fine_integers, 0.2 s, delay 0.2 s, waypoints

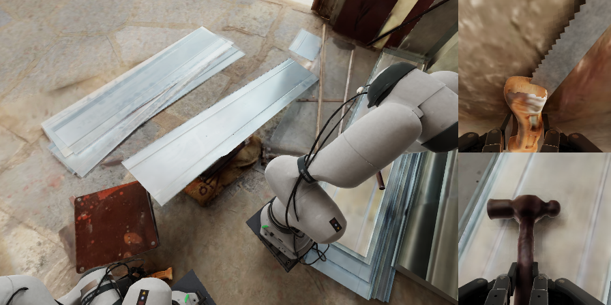R -60 -853 142, 22 -29 -93, -80 -60 0, 23. L 165 301 19, -15 -50 -85, 96 -29 0, 40. Camera 3 3 1115, 34 -28 -90, -64 -77 0
-6004,-85311,14204,26296,-13095,4962,2283,16508,30130,1944,22048,16301,-6285,4014

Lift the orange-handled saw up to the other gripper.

-6186,-84892,12360,25239,-12663,6944,31,16564,30099,1938,22084,16242,-6397,10
